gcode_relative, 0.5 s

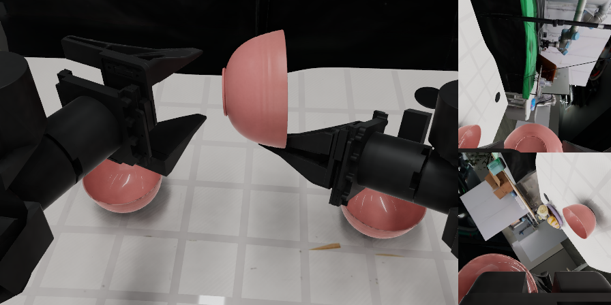R 345 -1 214, 57 80 -20, -52 17 -84, 3. L 374 76 263, 85 -51 -16, 18 -1 98, 73. Camera 53 40 544, 65 1 -76, -2 -100 -3

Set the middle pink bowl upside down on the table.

T1 G91 G1 X-0.9 Y1.3 Z-0.4 A-0.1 B0.1 C0.2 S0.0
T2 G91 G1 X-1.0 Y-11.8 Z-2.4 A-1.3 B-0.4 C0.6 S73.4
